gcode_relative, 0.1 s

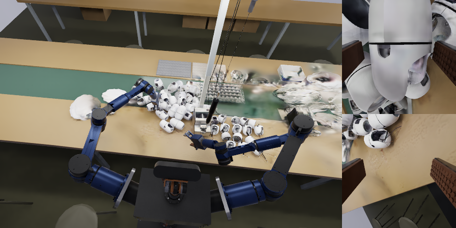R 352 -75 187, 44 44 -78, -49 -61 -62, 75. L 692 160 101, 36 -13 -92, -92 11 -37, 75. Camera -183 19 1285, 55 3 -83, 9 -100 3

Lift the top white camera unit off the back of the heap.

T2 G91 G1 X0.5 Y0.0 Z-1.3 A0.1 B0.3 C-0.1 S69.8
